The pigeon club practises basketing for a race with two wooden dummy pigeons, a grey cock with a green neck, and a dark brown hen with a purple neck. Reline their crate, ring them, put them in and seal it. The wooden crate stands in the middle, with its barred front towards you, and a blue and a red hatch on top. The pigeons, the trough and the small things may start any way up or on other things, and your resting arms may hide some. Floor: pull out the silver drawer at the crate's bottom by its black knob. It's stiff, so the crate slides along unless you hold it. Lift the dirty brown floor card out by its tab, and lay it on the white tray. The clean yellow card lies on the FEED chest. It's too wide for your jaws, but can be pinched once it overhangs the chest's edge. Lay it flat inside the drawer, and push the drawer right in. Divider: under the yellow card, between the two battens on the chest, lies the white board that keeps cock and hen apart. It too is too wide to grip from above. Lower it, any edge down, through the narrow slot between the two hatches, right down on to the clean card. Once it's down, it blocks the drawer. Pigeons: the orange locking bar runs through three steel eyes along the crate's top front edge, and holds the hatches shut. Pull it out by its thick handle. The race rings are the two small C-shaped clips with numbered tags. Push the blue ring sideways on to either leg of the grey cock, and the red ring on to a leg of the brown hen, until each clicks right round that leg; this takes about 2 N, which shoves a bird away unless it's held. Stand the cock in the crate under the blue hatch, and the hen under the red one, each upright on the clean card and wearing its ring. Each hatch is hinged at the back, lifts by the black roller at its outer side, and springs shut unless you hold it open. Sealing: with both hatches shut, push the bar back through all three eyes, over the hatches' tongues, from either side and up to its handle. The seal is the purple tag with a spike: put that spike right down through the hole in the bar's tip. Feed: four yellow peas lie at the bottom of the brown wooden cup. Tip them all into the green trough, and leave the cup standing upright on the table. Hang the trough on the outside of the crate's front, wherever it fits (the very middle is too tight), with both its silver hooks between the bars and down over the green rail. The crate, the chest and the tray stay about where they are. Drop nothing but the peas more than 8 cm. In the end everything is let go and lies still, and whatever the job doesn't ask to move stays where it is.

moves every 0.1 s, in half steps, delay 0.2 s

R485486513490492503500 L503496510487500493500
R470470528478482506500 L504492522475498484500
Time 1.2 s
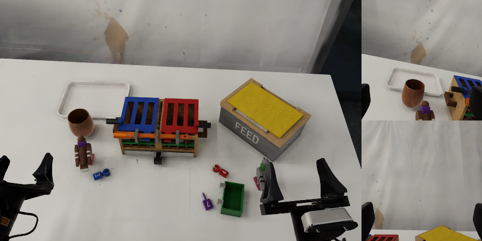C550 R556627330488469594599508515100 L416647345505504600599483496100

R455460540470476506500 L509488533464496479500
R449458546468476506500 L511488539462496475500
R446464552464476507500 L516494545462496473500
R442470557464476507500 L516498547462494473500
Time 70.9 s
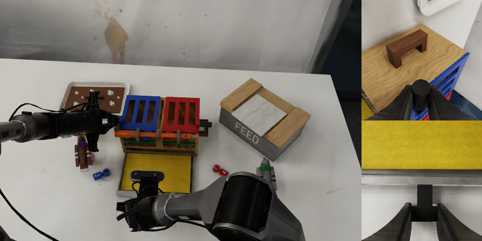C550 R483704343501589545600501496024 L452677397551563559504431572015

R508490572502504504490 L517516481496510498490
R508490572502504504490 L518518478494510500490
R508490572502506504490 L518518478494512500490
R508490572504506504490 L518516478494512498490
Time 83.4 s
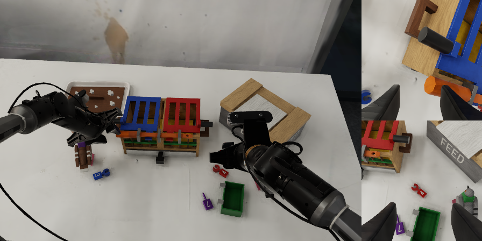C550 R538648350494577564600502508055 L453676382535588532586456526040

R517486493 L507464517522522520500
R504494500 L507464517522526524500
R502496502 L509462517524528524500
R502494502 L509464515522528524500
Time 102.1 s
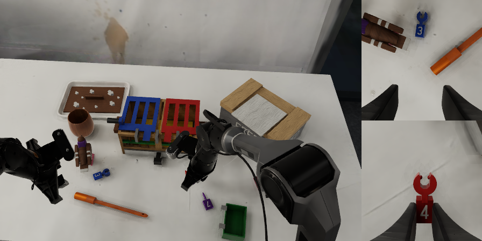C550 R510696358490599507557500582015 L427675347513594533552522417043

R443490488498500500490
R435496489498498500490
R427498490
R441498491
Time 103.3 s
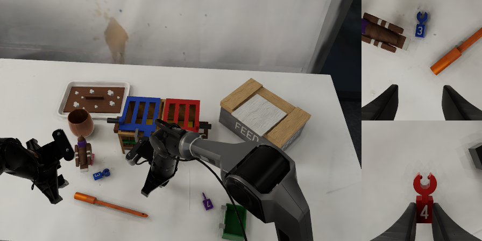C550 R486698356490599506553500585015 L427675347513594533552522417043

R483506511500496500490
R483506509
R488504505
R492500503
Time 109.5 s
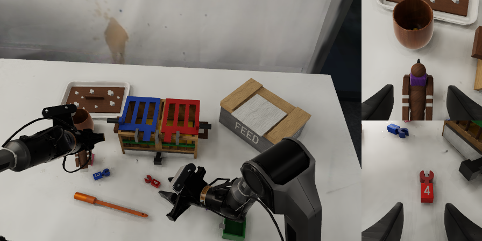C550 R489698353426552543550499586041 L431676377489579560598500518053

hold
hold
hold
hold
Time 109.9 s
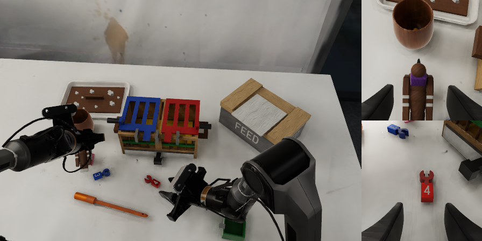C550 R490698353426551544551499586041 L431676377489579560598501518053

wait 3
R487510513 L497514510
R472522526 L494528523
R462522533 L492538531
R460516531 L495540535500502498500
R464512523 L496534528
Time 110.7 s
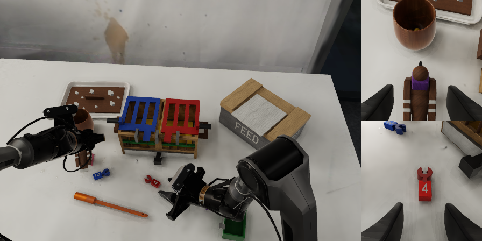C550 R488701356426552543551500586041 L429680380488579560598501518053

R469512518 L498526524
R479508514 L500518520
R489502509 L500514520
R492500505500502498460 L501506514
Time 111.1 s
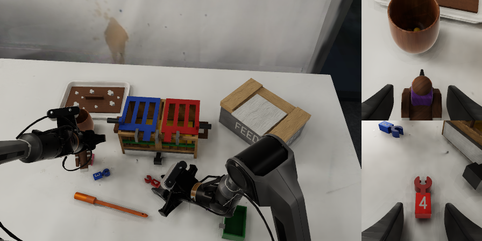C550 R483704358426551544551500586041 L428686384489580559599501517053

R492498505500502498460 L503500512
R492498505500500498474 L505494508
R492496505500500500485 L503494508
R494496504500500500485 L503492508
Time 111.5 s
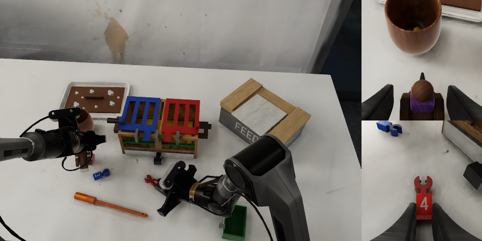C550 R483704359427552544551500586015 L428688385489580559599501517053

R492496503502500500485 L502492506
R494478502 L502492506502498498460
R494460500502498498490 L502492506502498498460
R513444491502488498490 L502492506502500498462
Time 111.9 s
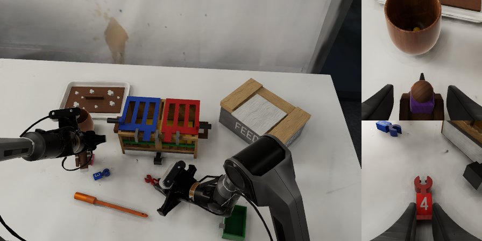C550 R483704359427552544552500586015 L428688385489580559599501517039

R528440478502476498490 L502494506502500498480
R549450466502466498490 L502494506502500500480
R561458457502460498490 L502492506502498500480
R544474466502470498490 L502492506
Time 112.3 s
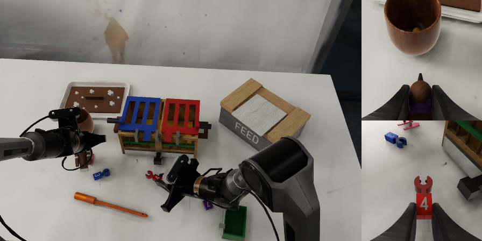C550 R487695357423551538543499590015 L428688385489580559599501517021

R541472463502468498490 L502494506
R549464462502466500490 L504494506
R540470469502472500490 L504492506
R521482480502482500490 L506472504
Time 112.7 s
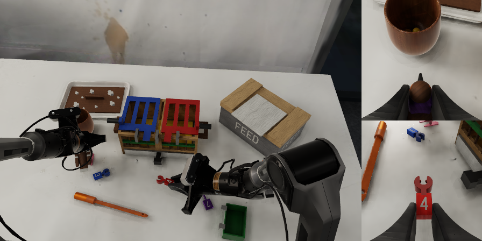C550 R496690351418552523527499596015 L428688385489580559599501517021

R504488494502494500490 L506452504502502498490
R498490502 L524446494502514500490
R498490504 L541446487504526500490
R498492504 L557458480504536500490
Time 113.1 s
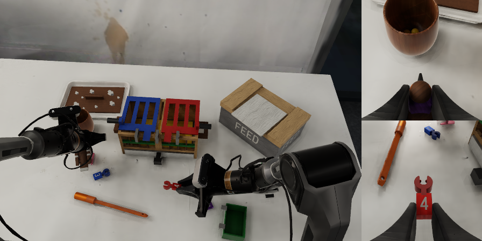C550 R499689348417553517519499598015 L429685385491581558599500515021

R498492504 L566468475506542500490
R498492504 L572476472504546500490
R498492504 L574478470506548498490
R498490504 L576478472506548498490
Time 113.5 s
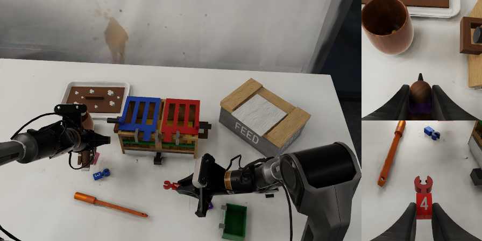C550 R499689348417553517519499598015 L437681381502581559600502494021

R498492504 L578476472506548496490
R498496504 L578476472506548496490
R498496502 L578476470506548496490
R498496502 L578474470508548495490
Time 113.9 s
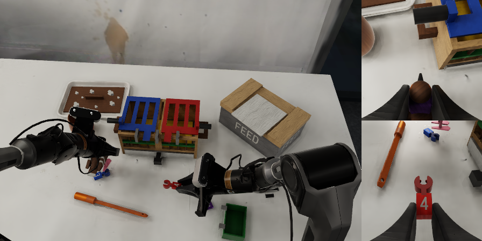C550 R499688348416552517519499598015 L449680375517581556595502468021

R498498504 L578474472508548495490
L578472472508548495490
R498498502 L578470474508548493490
R498498502 L578470474508548493490
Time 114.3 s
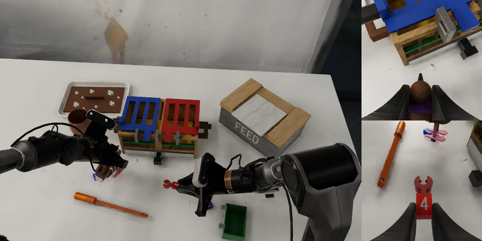C550 R499688348416552517519499598015 L460680369532581549583501444021

R498498502 L578472470506548496490
R498498502 L578476468504548496490
R498498502 L578480466502548496490
L556484476502534496490
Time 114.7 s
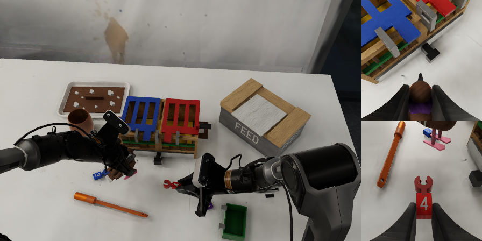C550 R499688348416552517519499598015 L471677365545579541566502425021

L552484478502530496490
L550484478500528496490
L552482478500530496490
L541484483500522496490
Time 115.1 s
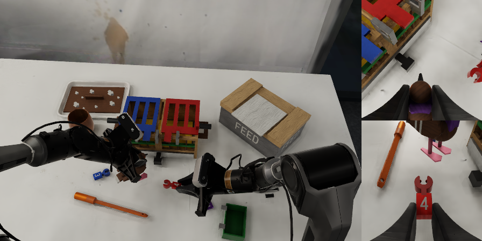C550 R499688348416552517519499598015 L478676361552579533551502414021

L535484483500518496490
L533486485500516496490
L533486485500516496490
L533484485502516496490
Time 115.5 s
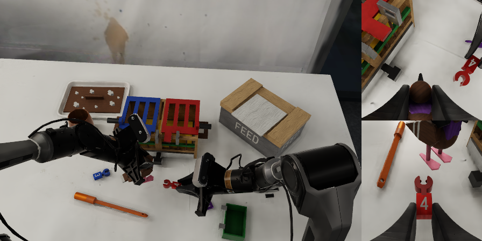C550 R499688348416552517519498598015 L482676359554579527542503409021

L531484486500516496490
L531484486500514494490
L531484486500514494490
L525486488500512494490
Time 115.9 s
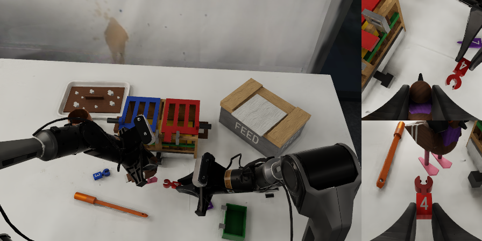C550 R499688348416552517519498598015 L485676358556579524535503406021

L521486490500508496490
L517486493500504496490
L515486493
L514486495
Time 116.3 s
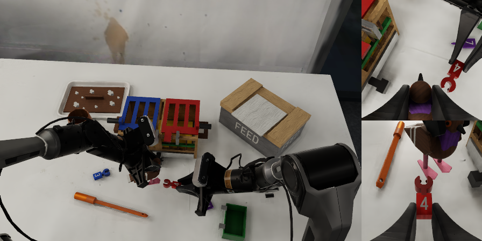C550 R499688348417552518519498598015 L487675357557579522531503405021

L512486495
L512486495
L512486495
L512486495
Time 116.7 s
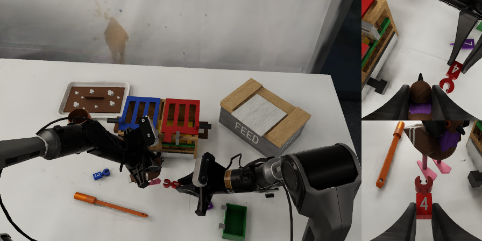C550 R499688348417552518519498598015 L487675357557579522532503405021

L512486495
L510488497
L506490498
L504494498
L504494498
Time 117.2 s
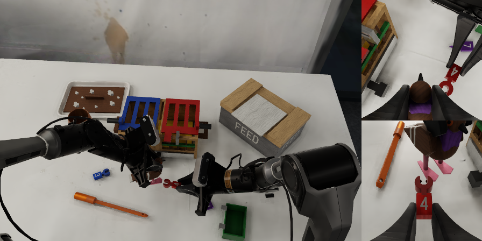C550 R499688348417552518519498598015 L488674357558579522531503405021

L504494498
L502494498
L502496498
L502494500
L502494500
L502496500
L502496500
L502494500
L502496498
R494500502 L502496498
R488500505 L502496500
R484500505 L502496500
R486500505 L502496498
R486502503 L502496498
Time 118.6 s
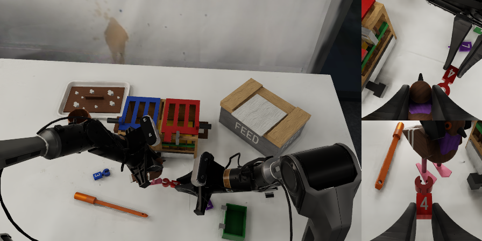C550 R497688349416552518519497598015 L488674356558579521531503405021

R484504503 L502496500
R488506501 L502496500
R494506500 L502496498
R500508500 L502496500
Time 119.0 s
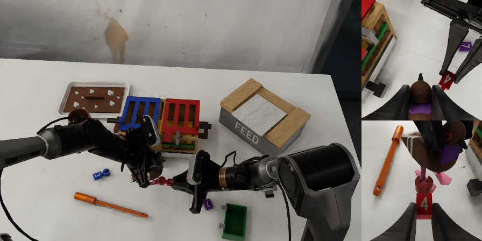C550 R495687350416552518519497598015 L488674356558579521531503405021

R500508500 L502496500
R500508498 L502496500
R500508498 L502496498
R502508498 L502496498
R502508498 L502496500
R500508498 L502496500
R500508498 L502496500
R500508498 L502496500
R502508498 L502496500
R502508498 L502496500
R500508498 L502496500
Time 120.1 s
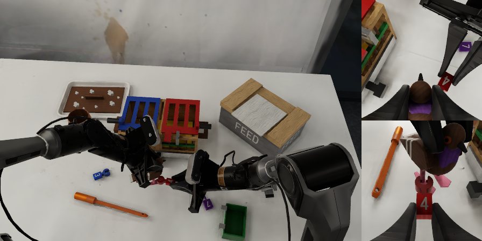C550 R495687350416552518519497598015 L488674356558579521531503405021

R500508498
R500508498
R496510500
R492512501498500500490
R488512501
R488510501500500500490
R486508501
